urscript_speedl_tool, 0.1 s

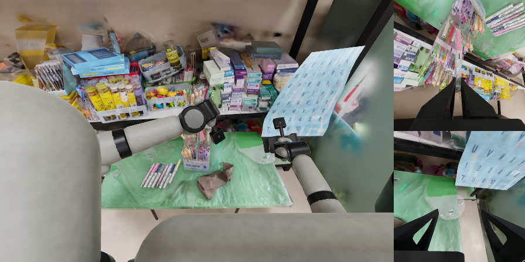R 353 611 527, 15 65 74, 98 -22 -1, 90. L -8 430 493, -25 74 63, -82 18 -54, 10. Base. Camera 781, -1 71 70, 100 2 0

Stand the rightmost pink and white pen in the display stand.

speedl(in_tool([0.000, 0.000, 0.000, 0.00, 0.00, 0.00]), a=5) # right
rq_move(2) # right
speedl(in_tool([-0.012, -0.088, 0.046, -0.12, -0.34, 0.53]), a=5) # left
rq_move(238) # left
set_base([0.000, 0.000, 0.00])
